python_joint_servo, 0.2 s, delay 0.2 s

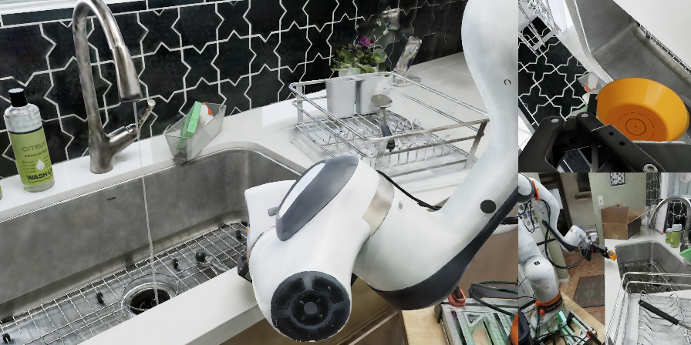R joints -7 -12 23 -153 -71 108 87, 408 -115 312, 19 -91 -36, 53 40 -75, 74. Camera 353 520 733, 9 -88 -46, -99 -11 0
arm.servo_j([-0.116, -0.211, 0.405, -2.673, -1.235, 1.879, 1.515])
arm.gripper.move(0.074)

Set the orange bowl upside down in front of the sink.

arm.servo_j([-0.120, -0.166, 0.477, -2.671, -1.285, 1.812, 2.127])
arm.gripper.move(0.034)
